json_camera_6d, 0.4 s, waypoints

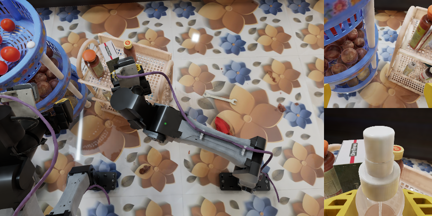R -105 -113 673, -28 -81 51, 95 -29 6, 39. L -308 -9 599, -9 -60 80, 99 -13 2, 93. Camera 987, 0 -33 -94
{"right": {"position": [-0.105, -0.113, 0.673], "rotation": [-0.096, -0.505, -0.858, 0.955, -0.290, 0.064], "gripper": 0.039}, "left": {"position": [-0.308, -0.009, 0.599], "rotation": [-0.088, -0.793, -0.602, 0.992, -0.127, 0.022], "gripper": 0.093}}

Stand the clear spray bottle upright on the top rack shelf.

{"right": {"position": [-0.100, -0.112, 0.672], "rotation": [-0.068, -0.494, -0.867, 0.956, -0.281, 0.085], "gripper": 0.034}, "left": {"position": [-0.308, -0.008, 0.599], "rotation": [-0.087, -0.794, -0.602, 0.992, -0.126, 0.022], "gripper": 0.093}}
